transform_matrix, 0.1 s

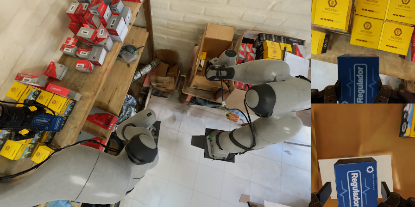R 501 -207 52, 0 -1 -100, 99 -12 0, 88. L -65 618 593, 1 6 -100, 100 3 1, 60. Camera -48 129 1054, 25 11 -96, 15 -99 -7
right matrix: 0.116 0.993 -0.002 0.501 0.993 -0.116 -0.005 -0.207 -0.005 -0.002 -1.000 0.052; gripper: 0.088
left matrix: -0.030 1.000 0.008 -0.065 0.998 0.030 0.059 0.618 0.059 0.010 -0.998 0.593; gripper: 0.060

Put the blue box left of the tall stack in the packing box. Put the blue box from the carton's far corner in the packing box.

right matrix: 0.116 0.993 0.005 0.502 0.993 -0.116 -0.004 -0.206 -0.004 0.006 -1.000 0.094; gripper: 0.089
left matrix: -0.026 1.000 0.002 -0.015 0.997 0.026 0.074 0.618 0.074 0.004 -0.997 0.589
